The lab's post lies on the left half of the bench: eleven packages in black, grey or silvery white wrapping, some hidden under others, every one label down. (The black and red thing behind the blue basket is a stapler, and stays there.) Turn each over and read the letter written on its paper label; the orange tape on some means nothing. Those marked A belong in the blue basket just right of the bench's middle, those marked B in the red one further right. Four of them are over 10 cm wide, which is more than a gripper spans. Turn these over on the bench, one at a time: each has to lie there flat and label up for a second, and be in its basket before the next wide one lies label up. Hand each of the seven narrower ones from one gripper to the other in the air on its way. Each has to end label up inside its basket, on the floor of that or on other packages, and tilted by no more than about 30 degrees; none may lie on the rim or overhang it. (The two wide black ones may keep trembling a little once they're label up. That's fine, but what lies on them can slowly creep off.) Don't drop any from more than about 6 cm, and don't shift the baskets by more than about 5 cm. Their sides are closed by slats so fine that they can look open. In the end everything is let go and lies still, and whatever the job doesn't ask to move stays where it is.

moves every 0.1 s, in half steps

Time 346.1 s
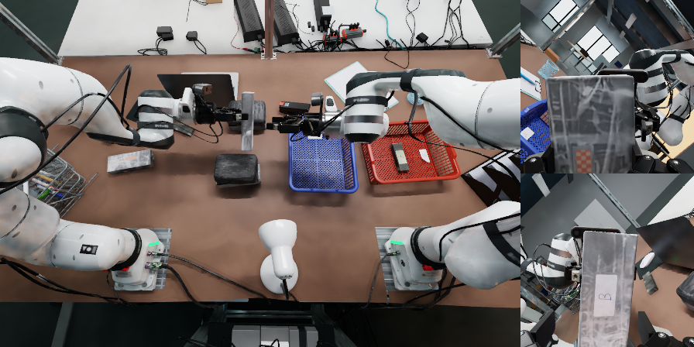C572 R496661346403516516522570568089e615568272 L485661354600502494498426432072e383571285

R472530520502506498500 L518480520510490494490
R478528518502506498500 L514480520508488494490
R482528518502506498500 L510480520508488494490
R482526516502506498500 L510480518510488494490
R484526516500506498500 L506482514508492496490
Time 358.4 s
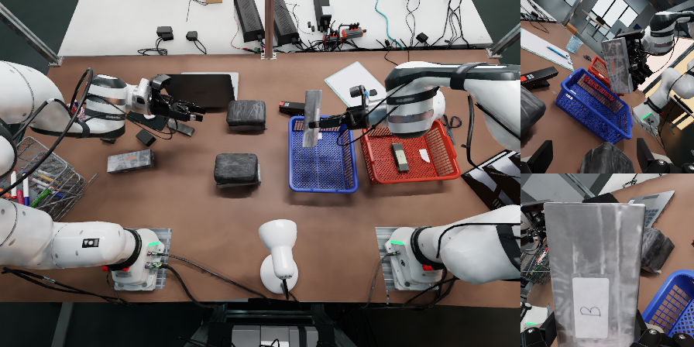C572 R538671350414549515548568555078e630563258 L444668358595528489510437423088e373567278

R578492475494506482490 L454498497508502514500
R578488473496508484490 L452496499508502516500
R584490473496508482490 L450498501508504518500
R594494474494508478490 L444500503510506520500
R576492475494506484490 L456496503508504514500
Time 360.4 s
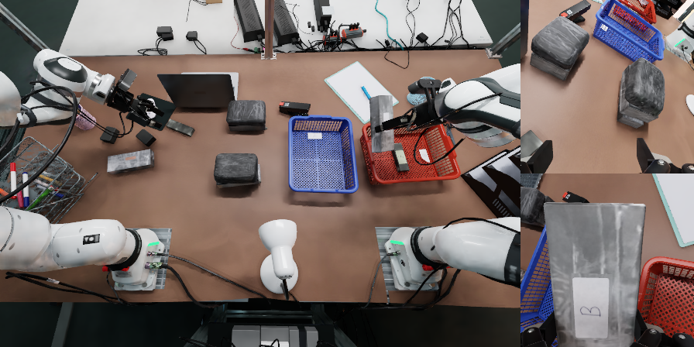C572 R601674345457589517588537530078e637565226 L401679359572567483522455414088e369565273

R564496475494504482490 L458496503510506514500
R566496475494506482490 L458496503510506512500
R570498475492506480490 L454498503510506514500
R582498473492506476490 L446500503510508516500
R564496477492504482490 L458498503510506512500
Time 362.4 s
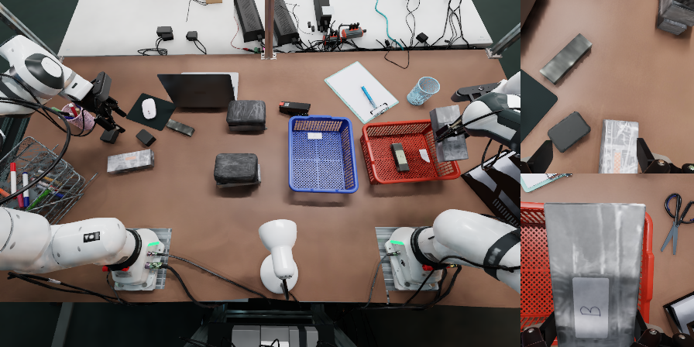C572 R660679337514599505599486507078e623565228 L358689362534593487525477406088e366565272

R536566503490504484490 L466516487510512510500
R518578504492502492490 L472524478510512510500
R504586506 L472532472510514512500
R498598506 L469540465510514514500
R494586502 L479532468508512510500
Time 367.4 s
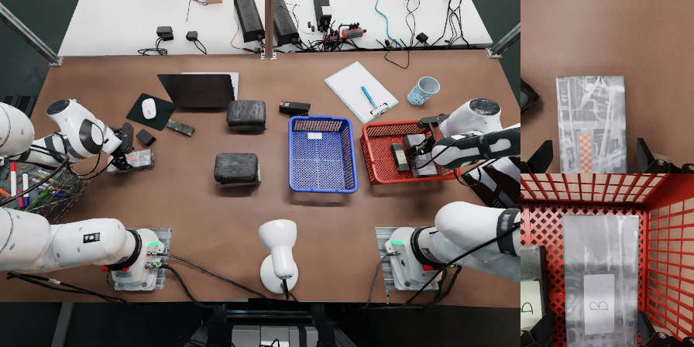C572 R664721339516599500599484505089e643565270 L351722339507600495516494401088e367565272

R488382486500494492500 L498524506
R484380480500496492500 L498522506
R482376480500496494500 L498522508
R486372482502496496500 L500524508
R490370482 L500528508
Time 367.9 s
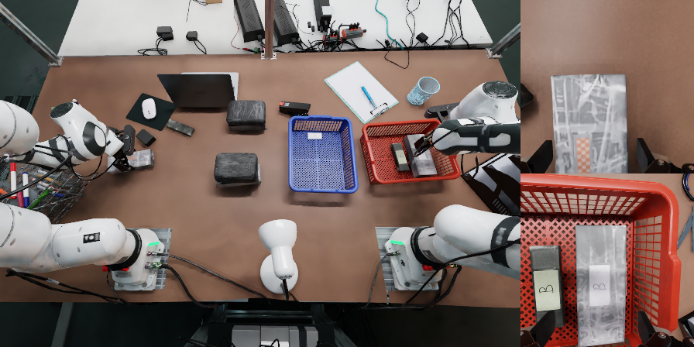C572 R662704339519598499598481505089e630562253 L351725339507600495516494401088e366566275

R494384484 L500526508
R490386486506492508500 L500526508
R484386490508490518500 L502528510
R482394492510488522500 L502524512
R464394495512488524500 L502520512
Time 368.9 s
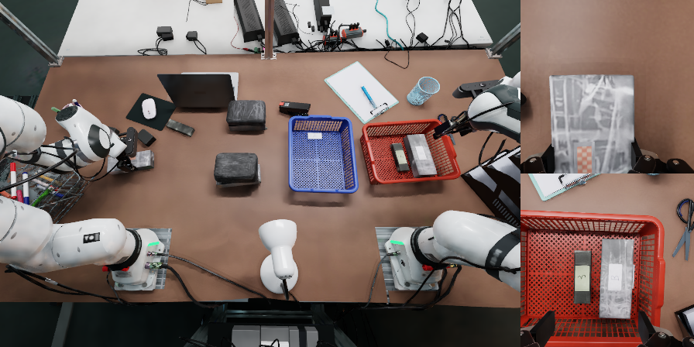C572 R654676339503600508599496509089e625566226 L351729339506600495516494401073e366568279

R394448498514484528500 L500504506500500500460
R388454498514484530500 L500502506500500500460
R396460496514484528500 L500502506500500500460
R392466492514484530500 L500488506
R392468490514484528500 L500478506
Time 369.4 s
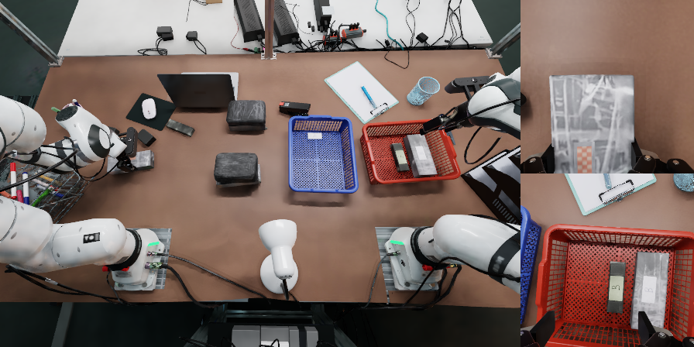C572 R639672341490599512599509514089e627567221 L351729339506600495516494401073e366568279

R396470488514484528500 L500468506
R420472489514486522500 L500468504
R430472489514488520500 L500454502
R438472491514488520500 L500446498
R438472493514488518500 L500440496
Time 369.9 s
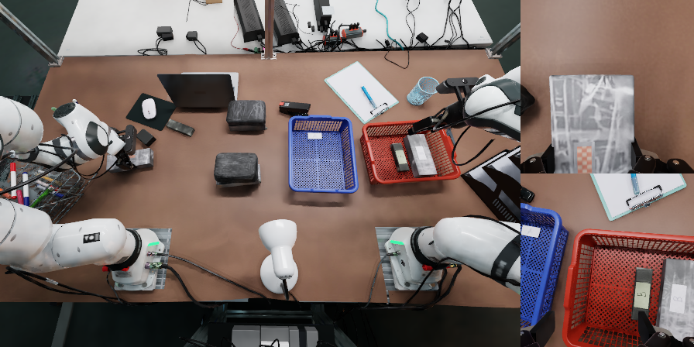C572 R628672340481597514597516517089e630567219 L351727340507600495515494401073e366567278

R442472493514488518500 L498440496
R446474495514490516500 L496446494
R452474493514490516500 L494452490
R454474493514490514500 L492458488
R454472493512490514500 L490460486
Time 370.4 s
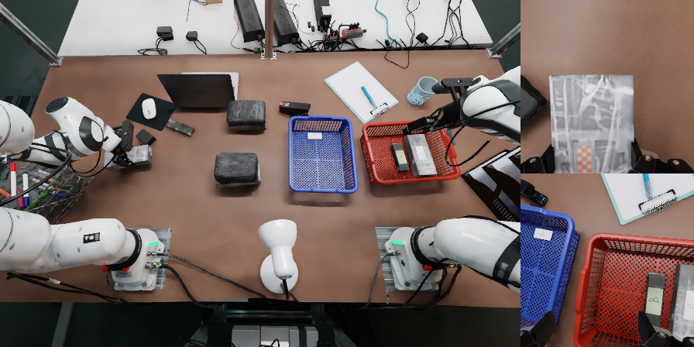C572 R623671341476596515596520519089e631568219 L352720341508600496515495401073e367565272

R454472493512490514500 L490460486
R458472493512490514500 L488466486
R466472493512492512500 L488470486
R470474492512492512500 L488474486498498506490
R474474492512492510500 L488478486498498506490
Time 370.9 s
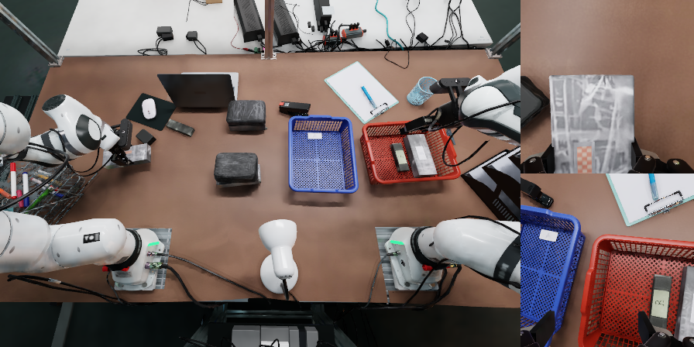C572 R621671341475596515595522520089e632568218 L352718342509600496514495401073e368564269

R474474492512492510500 L488480484498498506490
R474472492512492510500 L488480484498496506490
R478474492510494508500 L490480486
R486478494508496506500 L494484488
R492486496504498504500 L498492490
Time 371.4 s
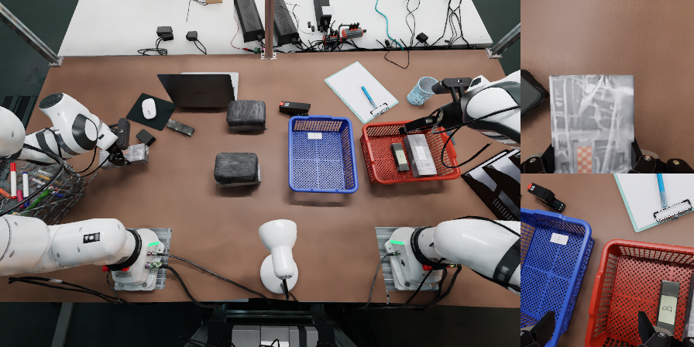C572 R618668340470594519594525524089e632569214 L351716340506600495516494401073e368564266

R496494496 L500498494
L500504498
L500506502
L500506504
R500502504 L500504506
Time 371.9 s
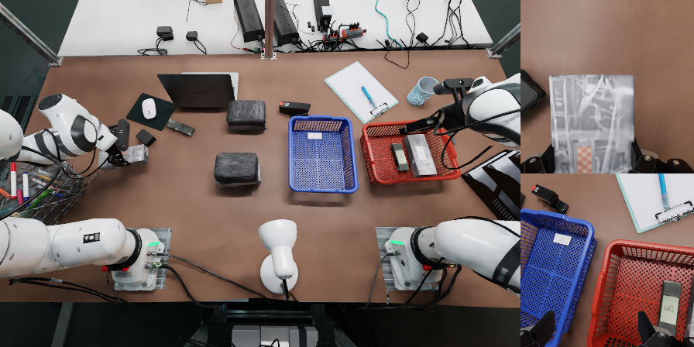C572 R617668339470593520594525525089e633570212 L351715339506600495516494401073e368563265

R502502504 L500504506
R502502506 L500504506
R502500506 L500504506
R502500506 L500504506
R502500506 L500504506
R476500508502498504500 L514480510498498490490
R452498509504496510500 L530454516494494482490
R432498509506494514500 L544428523492492472490
R442500509506494512500 L544428523494494474490
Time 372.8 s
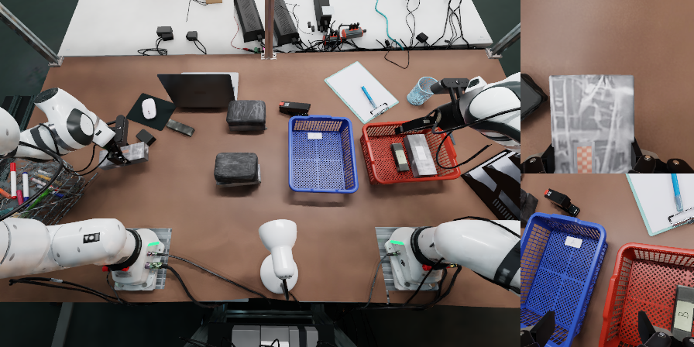C572 R611667340464591520591531526089e634570213 L353711340512599491519489403073e368563264

R440500511508494512500 L550418525496494472490
R436502511508494514500 L556412521497494468490
R430502511510494514500 L562404521497492464490
R446506507508496510500 L552420519501496468490
R444508505508496512500 L558420521501496468490
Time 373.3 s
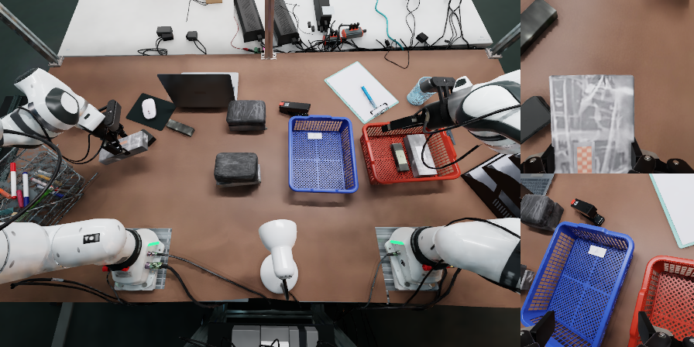C572 R598665341454586522587538531089e638569214 L360698343526596487523481405073e369562259

R440508505508496514500 L566420519499494466490
R432506507510494516500 L578414521497494462490
R448510505508496510500 L566428521501496468490
R446510505508496510500 L572430523501494468490
R442508505508496512500 L582432521499492466490
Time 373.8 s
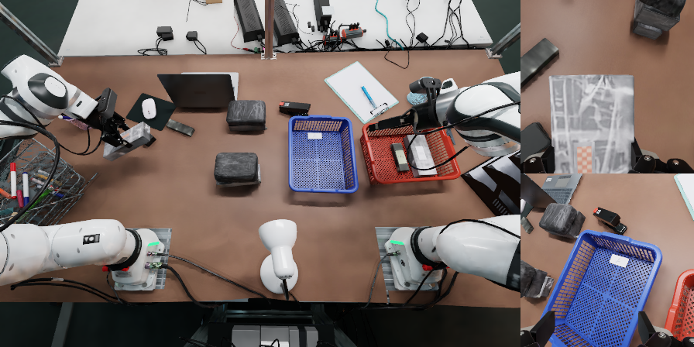C572 R586664342445580523581546536089e641568218 L370688346540590485525474407073e369562258

R434506505510494514500 L596428522497490462490
R450508505508496510500 L580438521499492468490
R448508505508496510500 L584444521499492468490
R442506507508496512500e503488538 L592448522499490466490
R432504509510494514500e501486544 L606448522497488462490
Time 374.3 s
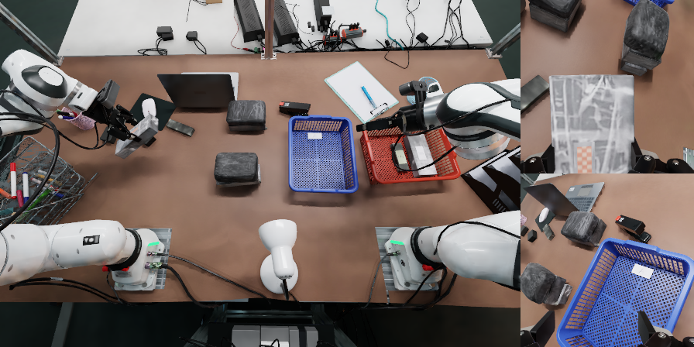C572 R574663341435572524574553541089e644567222 L383680347555582484524466409073e369562258

R446506511508496510500 L586456519496490470490
R444506513508496508500 L588460519496490470490
R438504513508496510500 L596462524495488466490
R428504513510496512500 L608460524495488462490
R444506511508496508500 L588470523495490468490
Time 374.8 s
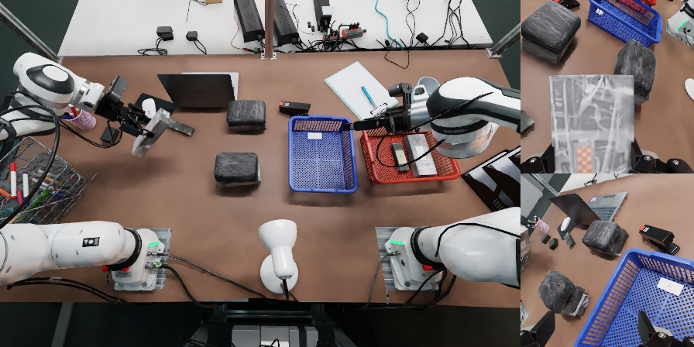C572 R562662342427564525567559546089e644565229 L398675348568572485523459412073e370562259

R444508513506496506500 L590472523494490470490
R440506513506496508500 L596470524495488468490
R432504515508496512500 L608464526495488464490
R446508513508498508500 L590470521496490470490
R444510511508496508500 L590470521495490468490
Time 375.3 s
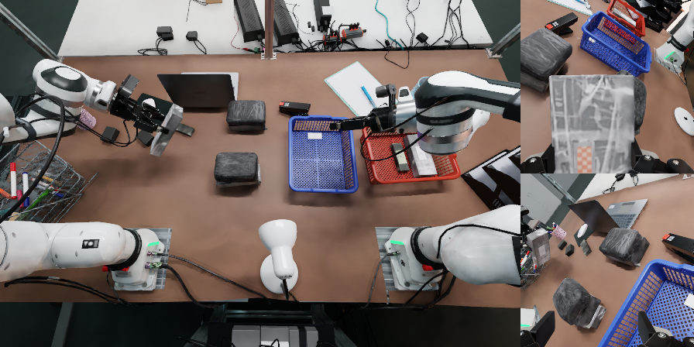C572 R551661343420555524559563551089e642563237 L413673350579560485521451415073e371563262

R440510511508496510500 L596468522495488466490
R430506509508496512500 L606466522493486464490
R444508507506496508500 L586472519496488470490
R440510505506494508500 L588472517494488470490
R434508505506494510500 L592468520495486468490
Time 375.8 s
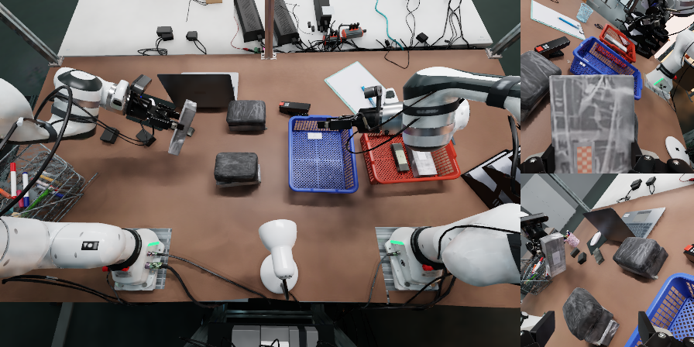C572 R540660345415546525552565555089e638562244 L428669351587547487518444419073e372563266

R424506503508494512500 L600464520495486464490
R438510501506494508500 L582470517496488470490
R436514501504494508500 L584470517497488468490
R432514501504494510500 L588468519497486466490
R422512501506494512500 L598466522497484464490
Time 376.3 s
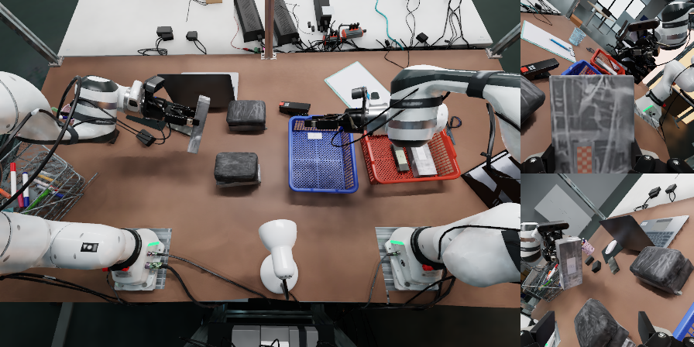C572 R528659346410536524543568559089e632562252 L443666353594532490513436424073e374564270

R436516499506494508500 L580472517500488470490
R434520499506494508500 L580474517500488470490
R430518501506494510500 L582470521501486466490
R422518501506492514500 L592468524501484462490
R436520497504494510500 L576474521503486468490
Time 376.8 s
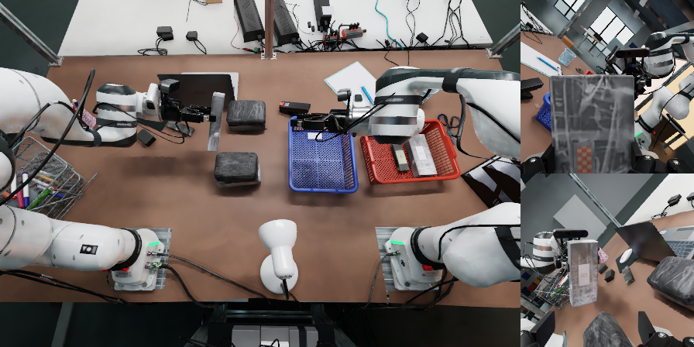C572 R516659347406526522534569564089e626563260 L459662353598516494507431428073e377566274

R434524499504494510500 L578478521500486470490
R430526499506494510500 L582476525501484468490
R424524497506492512500 L588472527501482466490
R434524495504492508500 L576476525502484470490
R440526495502494504500 L568482525504488478490
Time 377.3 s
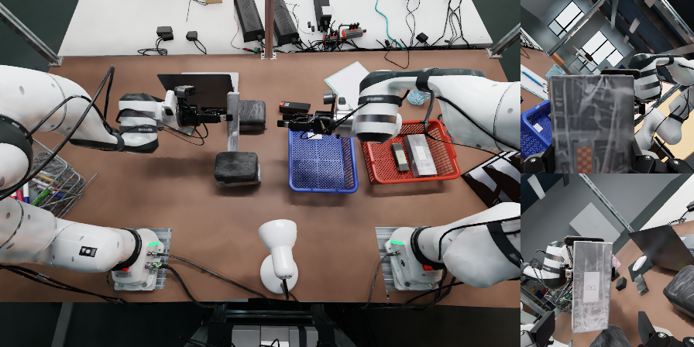C572 R505661348403517519525569568089e619566269 L473661352600502498500426432073e380568279

R448524495 L558484529506490486490
R452520493 L551482533508490490490
R456516489 L547482533510490492490
R464516489 L543486533510490492490
R470518488 L537490533508490494490
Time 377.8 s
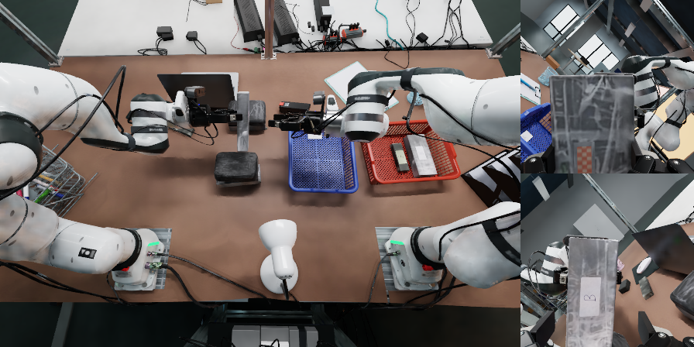C572 R498662350403514518523569569089e615568273 L481659352600498498497426433073e383569281

R474518490498500494500 L533492533508488494490
R476520488498500494500 L529494532508488494490
R476518488498500494500 L529492532508488494490
R476520488498500494500 L530492530508490496490
R480518488498500492500 L526492530508490496490
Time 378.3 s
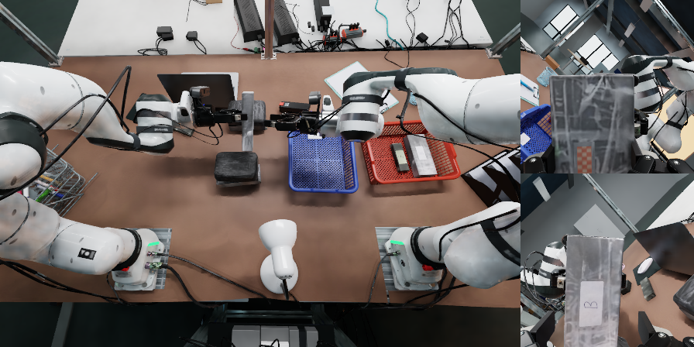C572 R495662350403514518523569568089e614569275 L485659352600498498497426433073e384570282

R486518488498500492500 L519492532508488496490
R488516488498500494500 L515492532508488494490
R492516486498500494500 L511492532508488494490
R492516486498500494500 L512492530508488494490
R492516486498500494500 L512490530508488494490
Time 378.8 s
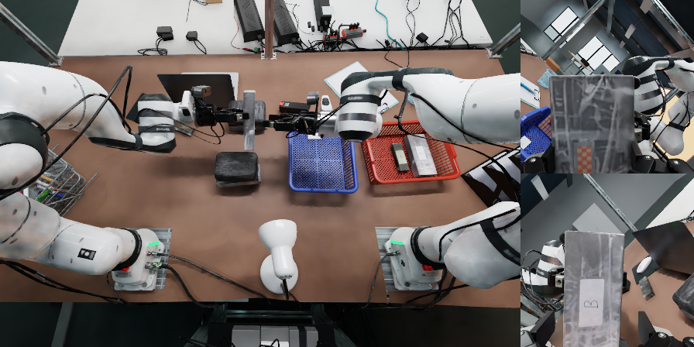C572 R494663350403515518523569568089e613570275 L486659353600498499498427432073e384570283

R494512486 L510494524506492496490
R496508490 L506496516504494498490
R498504496 L502498510
L500498506
hold
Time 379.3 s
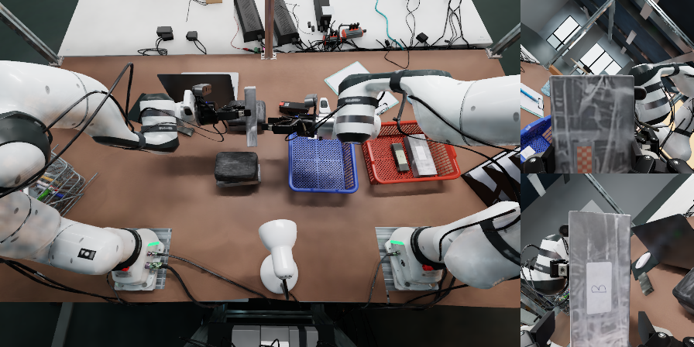C572 R493665348403517518525569568089e613570275 L487659356600496503499429430073e385571284

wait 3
R486498504
R470498506
R462500505
R460502503
R466508505
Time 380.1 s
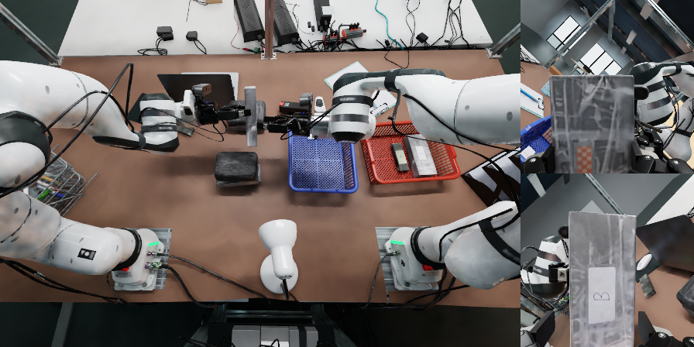C572 R488664349403517518525569568089e611571276 L487659357600496503500429430073e385571284

R474512510
R482516514
R488518516
R490516516
R490512516
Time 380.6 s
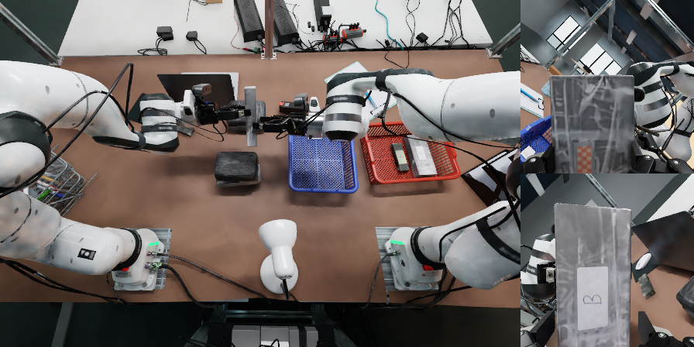C572 R485667351403517518525569568089e608573279 L487659357600496503500429430073e385571284

R486506512
R484502508502498504500
R480498504502492508500
R478496502502486514500 L500496496
R480498500500484516500 L500496496
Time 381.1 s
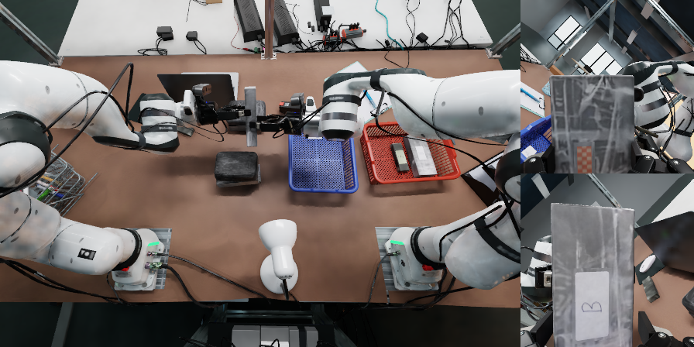C572 R482666351402513516521570568089e606575282 L487659357600497503500429430073e385571283

R486500498502480518500 L500496496
R490498498502476520500 L498496498
R494496496502476520500 L498496498
R498496496502476518500 L498496498
R500498494500482510500
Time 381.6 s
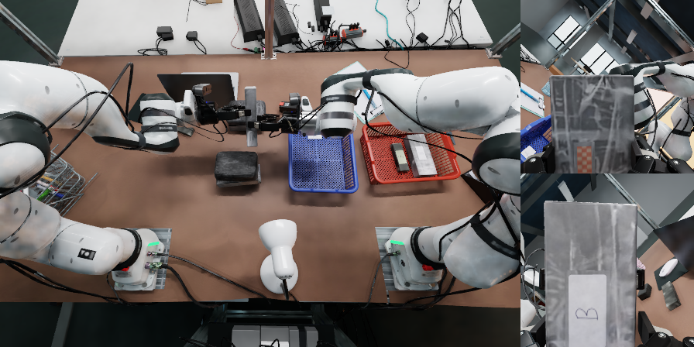C572 R479666351400502507506571570089e604579287 L487659357600497503500429430073e385570283

R502498494500486506500
R504496492500488502500
R506496490500490500500
R508498492500490500500
R508498492500490500500
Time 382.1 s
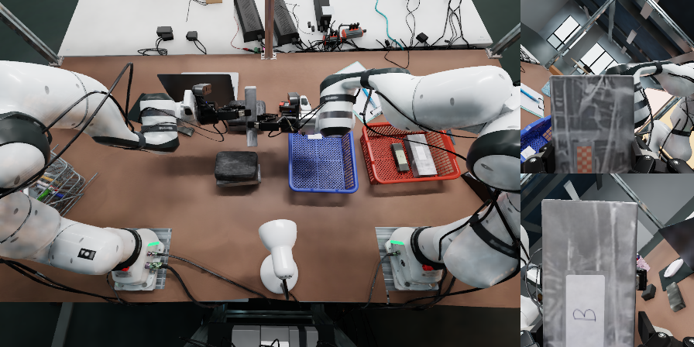C572 R479666351400500505504570571089e603580289 L487658357600497503500429430072e385570283

R508498494498492500500
R506498496496494500500
R504498496
R500500496
hold
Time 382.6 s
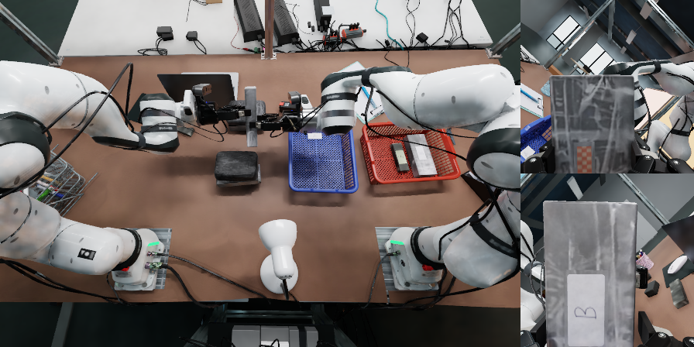C572 R480666351400500501501571571089e604580289 L487658356600496503499429430072e385570283

hold
hold
hold
hold
R498500500500500500460
R498500500500500500460
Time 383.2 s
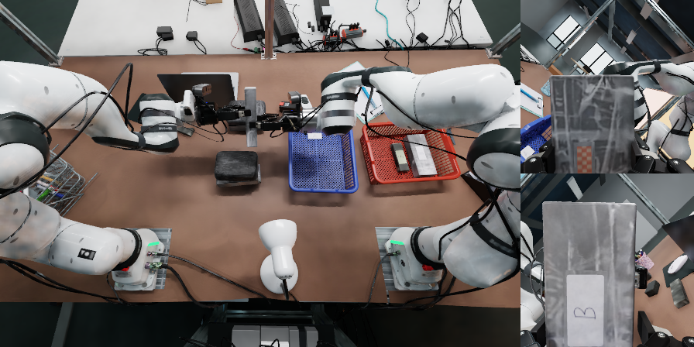C572 R480666350400500501501571570083e604580289 L487658356600496503500429430072e385570283

R498500500500500500460
R500504502500502500460
R500504502500502500460
R500504502500502500460
hold
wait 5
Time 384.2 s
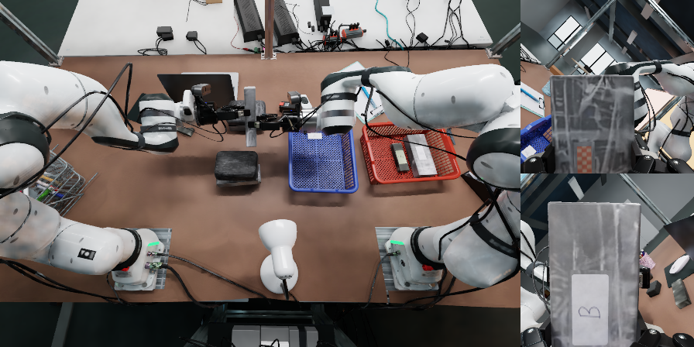C572 R480665350400500501500571570078e604580289 L487659356600497503500429430072e385570283

L502498498500502498516
L502498498500502498516
L502498498500502498516
L502502500500500500511
L498506506
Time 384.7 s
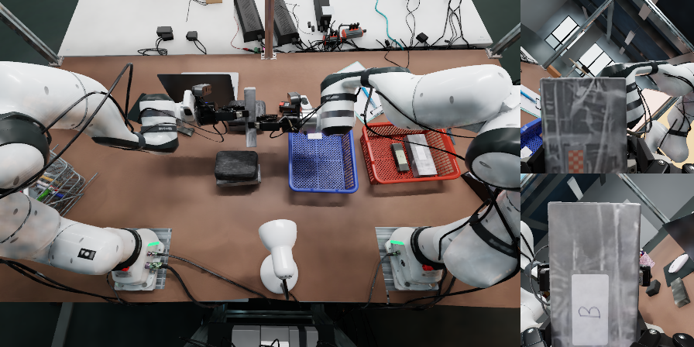C572 R480666350400500501501571570078e604581290 L487658356600495502498429430089e385570283

R500496502 L498506506
R500496502 L498506506
R500496502 L498506506
R500496502 L498506506
R502496502 L498506506
R502496502 L498506504
R524496500 L476504506
R546496501 L454504505
R576496499498504492490 L436504503
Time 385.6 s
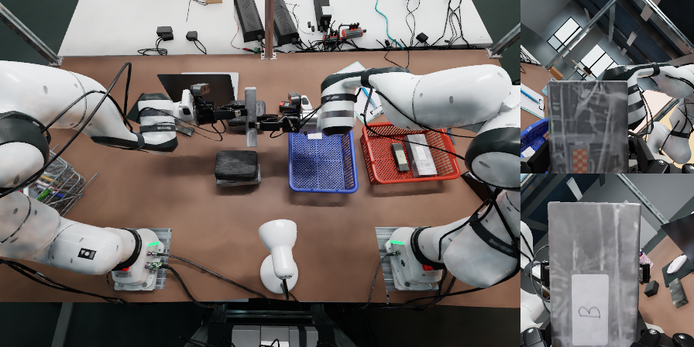C572 R481667351400500502502571570078e604580289 L485658358600496505500428430088e384570283

R602494498494506484490 L424502495
R618484488490506478490 L420500485
R598470478490502482490 L436500479502506502500
R597464464488498482490 L442504481506512510481
R599468460486498480490 L444510485510518516481
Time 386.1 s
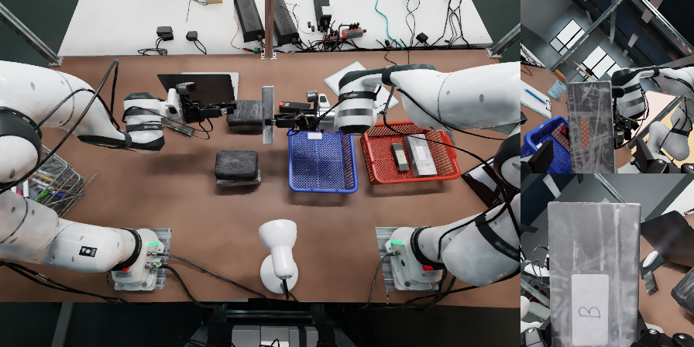C572 R497670354401512509515573567078e611574284 L473659359600497504501429429079e381570283

R607476458484500476490 L442514493514520522482
R593478462488498480490 L452510499512516518500
R595476462488500480490 L452510505512518520500
R599478460486500480490 L452516507514520522500
R607482460484502476490 L448520511516520526500
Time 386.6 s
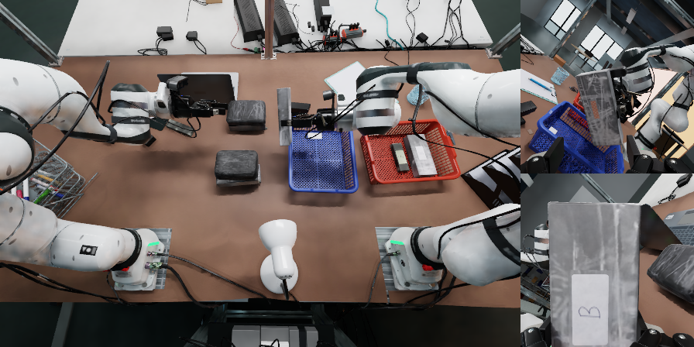C572 R512671353404527512529574560078e618568275 L464661360600508495501436423070e378569282

R591478461486500482490 L456518511512516522500
R593476462488500482490 L454520511512516524500
R597478462486500480490 L450522511512518526500
R607484462484502478490 L444524513514520528500
R589480465488502482490 L452520513512516524500
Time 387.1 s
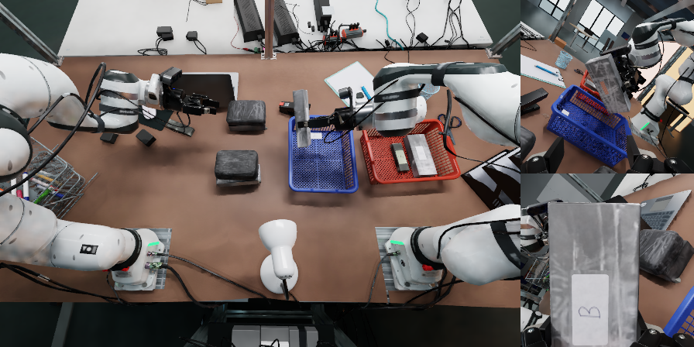C572 R526672351409539513540574554078e625565266 L457663362597520489502442418070e377569282

R591480463488504482490 L450520513512516524500
R595482462488504480490 L448524513514518526500
R605484460486504478490 L444526513516518528500
R587480463488502482490 L452522513512516522500
R591480463488504482490 L450522513512516524500
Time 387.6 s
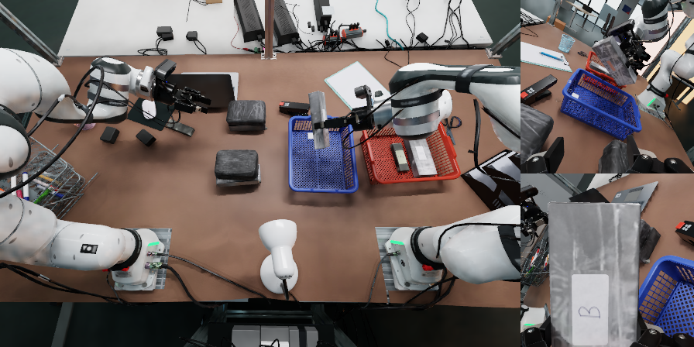C572 R543672349416553515553571547078e631562256 L448665365593534483502451413070e376569282

R595484464486504480490 L446526513512518526500
R605488464486506478490 L440528517514518528500
R587484465488504482490 L450524515512516522500
R589484465488506482490 L448526517512516524500
R593486464488506478490 L444530515512518526500
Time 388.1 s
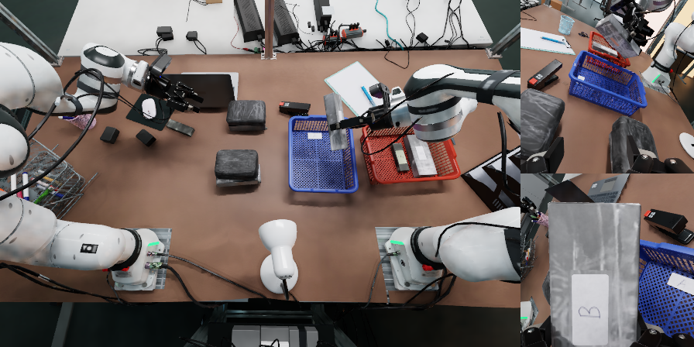C572 R558673347424564514563566540078e636562248 L440667368586547479501458409070e375569282

R605490464486506476490 L438532519514520528500
R587488465490506480490 L448528517512516522500
R589488465490506480490 L446528519512516522500
R593490462488506480490 L442532519514518524500
R603492460484508476490 L436534521516522528500
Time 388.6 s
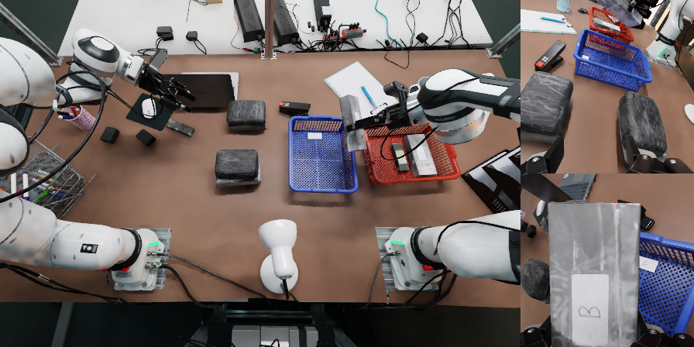C572 R572674346434574514573559534078e639562240 L432669370578558477499464407070e375569282

R585490461486506482490 L446530519514518522500
R587490461486506480490 L446530519514520522500
R591494459486506478490 L442534519514520524500
R601496458484508474490 L434538521516524526500
R585494461488508478490 L446532521514520520500
